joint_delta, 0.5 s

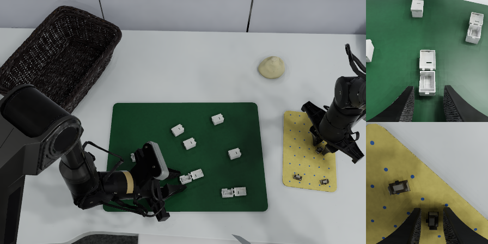R joints -1 110 -54 -3 37 56, 312 -314 17, 1 -1 -100, -82 -58 0, 22. L joints -38 123 -26 29 -56 5, 221 20 16, 29 -75 -59, -93 -37 1, 29. Camera -120 -2 866, 50 1 -86, 1 -100 -1

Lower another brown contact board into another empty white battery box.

R520483500500519519482 L497500495499500500483
